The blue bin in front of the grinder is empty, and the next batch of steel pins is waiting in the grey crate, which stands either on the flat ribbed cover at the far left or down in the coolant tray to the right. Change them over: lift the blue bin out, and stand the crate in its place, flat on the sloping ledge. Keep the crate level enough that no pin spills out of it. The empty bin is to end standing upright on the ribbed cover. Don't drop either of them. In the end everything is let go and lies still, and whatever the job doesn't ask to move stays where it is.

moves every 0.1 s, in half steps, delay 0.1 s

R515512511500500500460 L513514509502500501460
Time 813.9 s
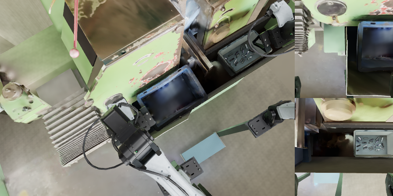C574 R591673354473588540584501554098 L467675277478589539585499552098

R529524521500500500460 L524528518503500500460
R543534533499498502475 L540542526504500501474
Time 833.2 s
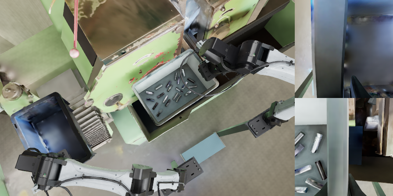C574 R534688329465590526581515557012 L406690235471595489446493584015

R474486543519510504490 L504496498
R474486543519510504490 L506496499
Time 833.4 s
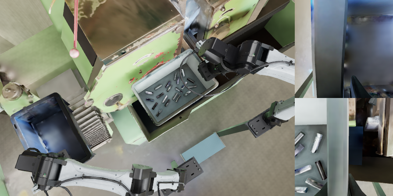C574 R534688329465590526581515557012 L406690235471595488446494584015

R474486543519510504490 L504496501
R482488539518510503490 L504496501
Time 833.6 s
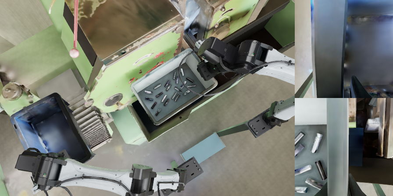C574 R532687330464589527581515556012 L406690235471595488446494584015

R493490530514510501490 L504496501
R500494520511506498490 L504496501
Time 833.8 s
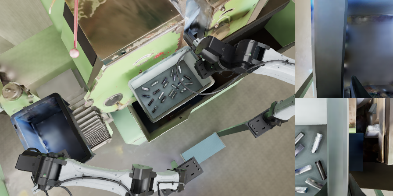C574 R530687332464588531582514556012 L406690235471595488446494584015

R499496514508504499490 L504494501
R499498509 L503492500
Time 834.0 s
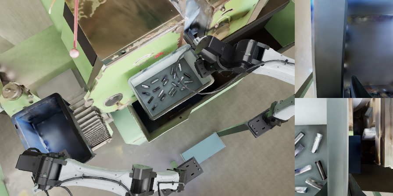C574 R531686334465587533583512555012 L406690235471595488446494584015

R499498504 L502494501
hold
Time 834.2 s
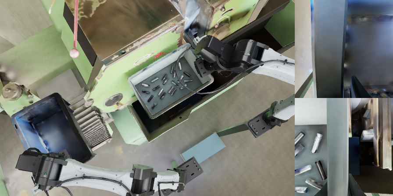C574 R531686335466587535583511554012 L406690235471595488446494584015

hold
hold
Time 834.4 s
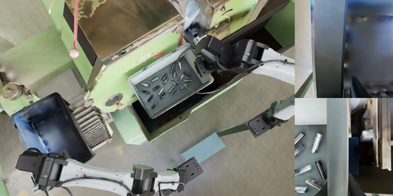C574 R531686335466587535583511554012 L406689235470595488446494584015

hold
R498518499 L499518514502500494490
R500538500 L499536529503502490490
R503572500 L498558540503502485490
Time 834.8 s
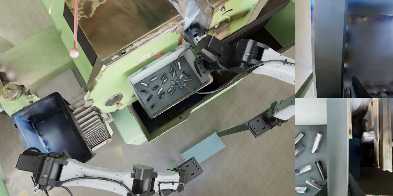C574 R529686335463586536583513554012 L406689236470595488447494585015

R520604492495500487490 L497580549505500479490
R530596489493498485490 L494584543506498477490
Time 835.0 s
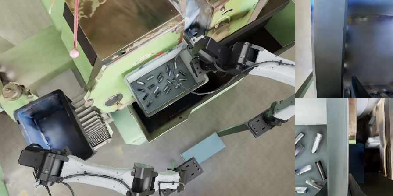C574 R527691336462585537583514554012 L407691239471595489449494586015

R529584491495498489490 L491586530506496482490
R521580495499498494490 L490586517503496485490
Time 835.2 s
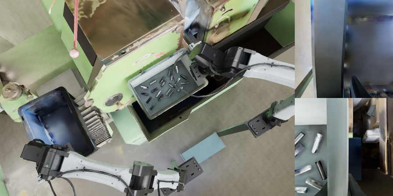C574 R528700336465587535583511554012 L407694242473596491449494586015

R522578496497500493490 L496578509501496486490
R529586494497498490490 L501556506501496486490
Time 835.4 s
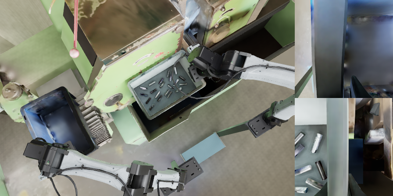C574 R527705336465586536583512554012 L406699243475596491449494586015

R528592495497498490490 L499538504503496490490
R527590497499498492490 L498532503501498491490
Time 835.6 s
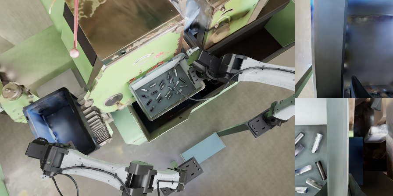C574 R527711336465586536583512555012 L406701243476597491449495586015

R530598497498498489490 L498534503501498491490
R528606498498498489490 L499532502500496490490
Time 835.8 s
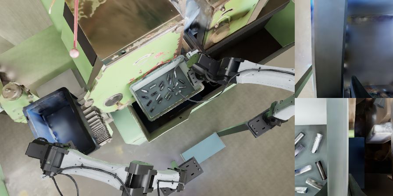C574 R527716336463586536583512555012 L406701244476597492449495586015

R530606499498500486490 L499532502500498490490
R534616497499500484490 L499530502499498492490
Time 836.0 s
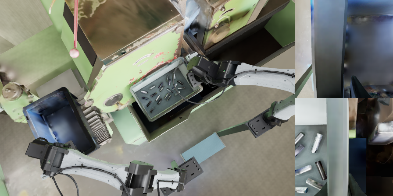C574 R526721337462585537582513555012 L406702244476597492448494585015

R537620500501500486490 L498528499499498492490
R536610501501500486490 L500524497497500493490
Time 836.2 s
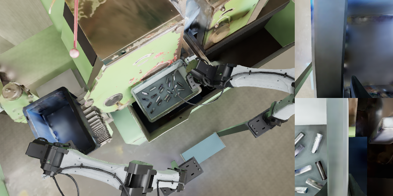C574 R526728337462585537582512556012 L406702244477597493448493585015

R539610501501500486490 L499518494496500495490
R539606501501500486490 L500514493495500496490
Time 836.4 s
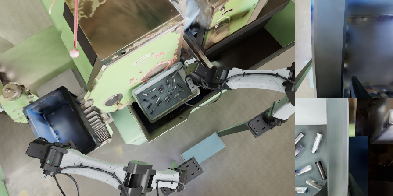C574 R525735338462584538582512556012 L406703245478597495447493585015

R539598501499500487490 L500514493495500496490
R544578497499500484490 L500514493495500496490
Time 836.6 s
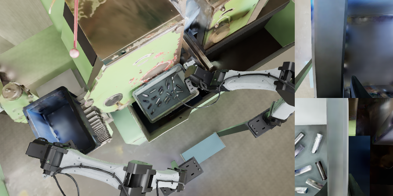C574 R525741338461583539582512556012 L406703245478597495447493585015

R543568499499500487490 L500514493495500496490
R539562501501502488490 L500512493495500496490
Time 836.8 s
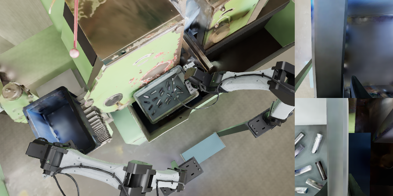C574 R525745338462584539582510557012 L406703245478597495447493585015

R538560502500502490490 L500512493495500496490
R542558500499504487490 L499512494495500496490
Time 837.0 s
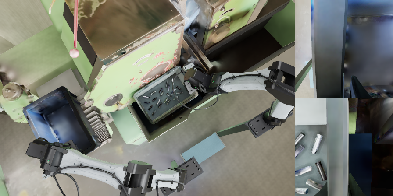C574 R525748338461583540581511557012 L406703245478597495447493585015

R543554502499502487490 L501512496
R542550503498504489490 L501510496
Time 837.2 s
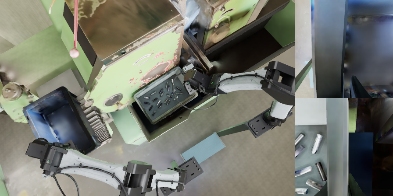C574 R525750338461583540581510557012 L406704245478597494447493584015

R540548502498504489490 L501508496
R539548504498504489490 L501508496
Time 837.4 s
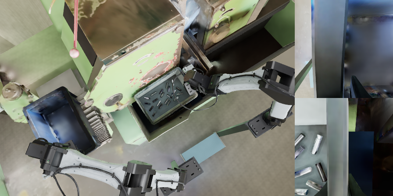C574 R525752339461583540581510558012 L406704245478597494447493584015

R541546505500504490490 L501508496
R541540505500504490490 L501506498
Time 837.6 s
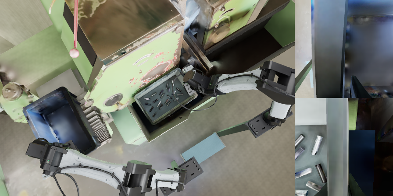C574 R525753338461583540581510558012 L406704245479597494447494584015

R541532505500504490490 L501506498
R541528505500506490490 L501506498
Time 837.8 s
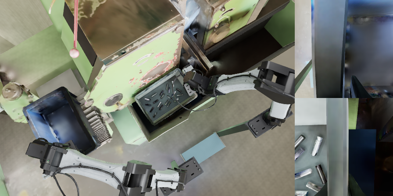C574 R525754338461583540581510558012 L406704245479597494447494584015

R541528505500506490490 L501506498
R541528505500506490490 L501506498
R541528505500506490490 L501506498
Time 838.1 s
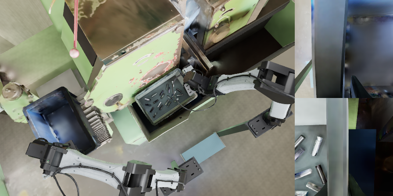C574 R525755339461583540581510558012 L406704245479597494447494584015

R539524504498504489490 L501504498
R529518501499502492490 L501506498
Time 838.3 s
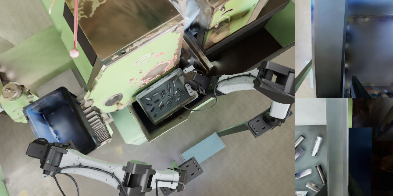C574 R527756339462583541582509557012 L406704245479597494447494584015

R520514497497500493490 L501506498
R518514496497500493490 L501506498
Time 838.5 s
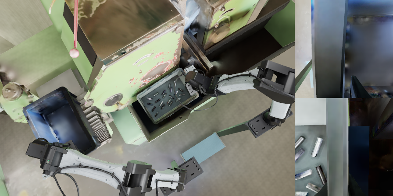C574 R527756339463583541582509557012 L406704245479597494447494584015

R517512497499500494490 L501506498
R515510496499500494490 L501506498
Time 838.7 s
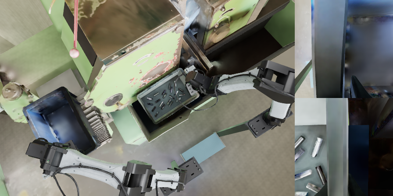C574 R528757339463584540582509556012 L406704245479597494447494584015

R511508498 L501506498
R507504500 L501506498
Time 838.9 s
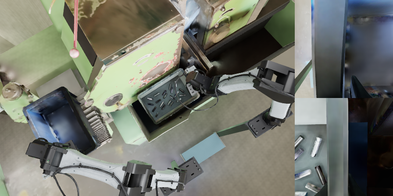C574 R529757339463584540582509556012 L406704245479597494447494584015

R506502499 L501506498
R506502499 L501506498
R506502499 L501506498
R506502499 L501506498
R504502501 L501506498
R504502501 L501506498
R504502501 L501506498
L501506498
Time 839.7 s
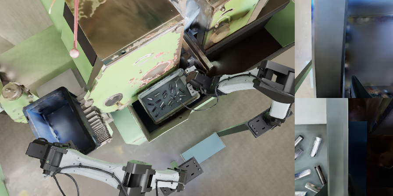C574 R529757339464584540582509556012 L406704245479597494447494584015

L501506498
L501506498
R503500500501500498534 L501506498497500498540
R503500500501500498534 L501506498498500499540
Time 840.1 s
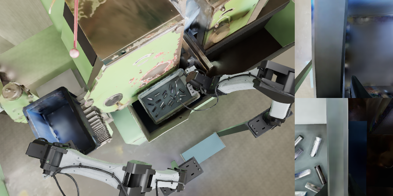C574 R529758339465585540583508556022 L405705244479597492447495585026

R500500500503500500524 L503500500500502500530
L503474507506502505500
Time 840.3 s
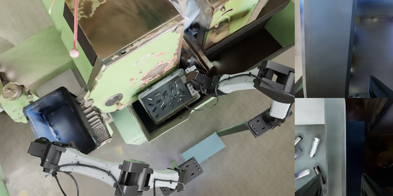C574 R530757339465584541583508555045 L406709243484598489446501584055

R498504496 L501464508509502509500
R498504496 L500464510509502509500
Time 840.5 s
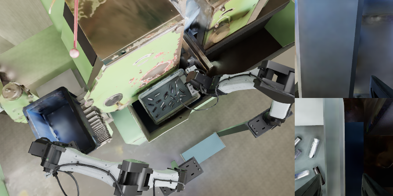C574 R530757340465584541583507555046 L406709243484598489447501585056

R498504496 L500466510509502509500
R498504496 L500466507509502509500
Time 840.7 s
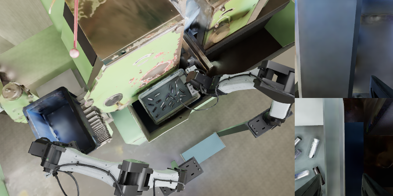C574 R530757340465584541583507555046 L406709243483598489447500585056

R504490488 L503456507503500512500
R510478483502498501500 L504452505499500512500
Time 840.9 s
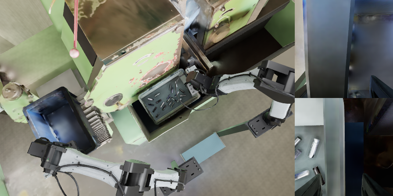C574 R530757340465584541583507555046 L406705244480598492447496585056

R519452477505500504500 L511440505492498514500
R523432468507500507500 L514428505487498518500
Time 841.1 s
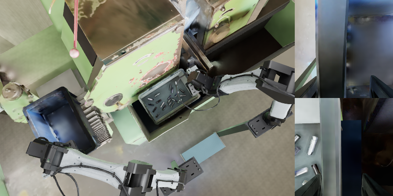C574 R532754338465584542583507556046 L407701245477597492449495586056

R525424461507500507500 L514418501484496523500
R525424461507502507500 L512412497481492526500
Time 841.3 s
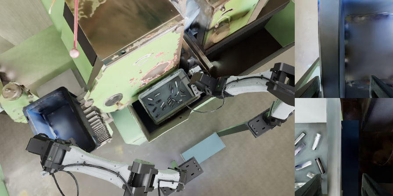C574 R534750336463582543582507557046 L408696246473596490450495586056

R522440469505504506500 L511426491484490523500
R519452474505506506500 L507444490484490518500
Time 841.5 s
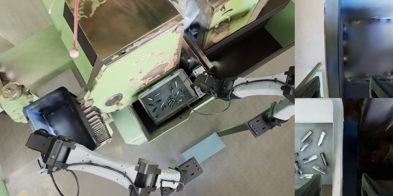C574 R536743333461581545581507558046 L409688247467593488450494587056

R513476485503506502500 L501472488487492511500
R507492490 L498490489491492506500
